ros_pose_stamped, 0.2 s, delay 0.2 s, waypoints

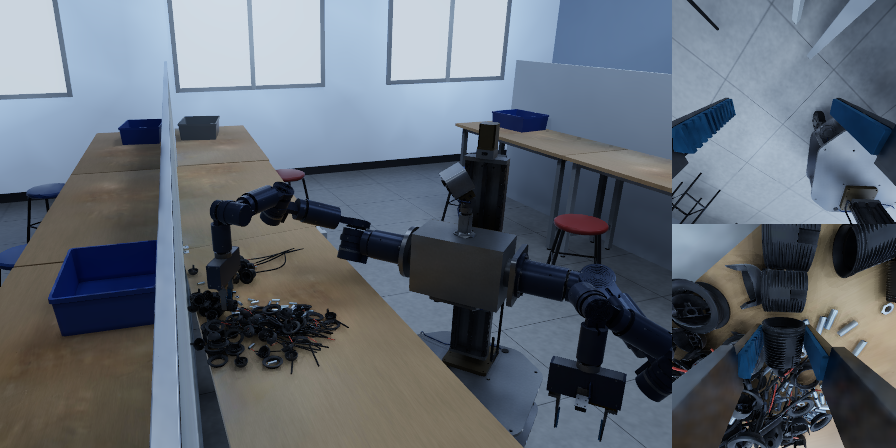R 543 -590 50, 0 1 -100, -94 -33 0, 37. L 469 436 -39, 11 2 -99, 2 -100 -2, 92. Base. Head -58 32. Camera 1686 485 871, -81 -48 -34, -51 86 0
right_pose: {position: {x: 0.5428, y: -0.5901, z: 0.0502}, orientation: {x: -0.817, y: 0.577, z: 0.004, w: 0.002}}
right_gripper: {position: 0.0366}
left_pose: {position: {x: 0.4693, y: 0.4358, z: -0.0393}, orientation: {x: -0.998, y: -0.009, z: -0.054, w: 0.011}}
left_gripper: {position: 0.0916}
base: {forward: 0.0000, left: 0.0000, turn_left: 0.000}
head: {pan: -1.009, tilt: 0.556}

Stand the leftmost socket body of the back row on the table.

right_pose: {position: {x: 0.5396, y: -0.5880, z: 0.0721}, orientation: {x: -0.818, y: 0.576, z: 0.001, w: 0.003}}
right_gripper: {position: 0.0276}
left_pose: {position: {x: 0.4693, y: 0.4356, z: -0.0394}, orientation: {x: -0.998, y: -0.010, z: -0.056, w: 0.010}}
base: {forward: -0.0005, left: 0.0000, turn_left: -0.001}
head: {pan: -1.001, tilt: 0.555}
